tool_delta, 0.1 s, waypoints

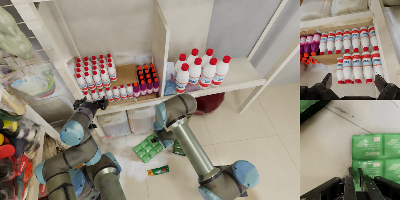R 59 1457 532, 0 100 0, -80 0 -60, 13. L -277 733 490, -3 52 85, -100 -1 -2, 87. Camera 1477, 0 84 55, 100 0 0

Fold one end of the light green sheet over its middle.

R501500501500500502487
